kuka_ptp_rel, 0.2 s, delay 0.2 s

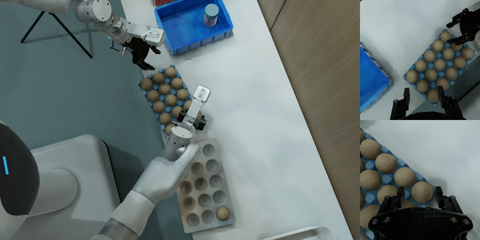R joints 70 5 -87 -46 66 42 11, 597 71 78, 36 44 -82, 78 -63 0, 49. L joints -66 66 71 -99 -78 53 -4, 515 254 202, 48 -31 -82, -56 -83 -1, 49. Camera 470 -191 1230, 7 22 -97, 96 -29 0

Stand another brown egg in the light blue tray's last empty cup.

R: PTP_REL {A1 1.15, A2 3.53, A3 2.09, A4 -5.90, A5 1.96, A6 3.39, A7 -2.34}
R: GRIP(49.8)
L: GRIP(50.0)
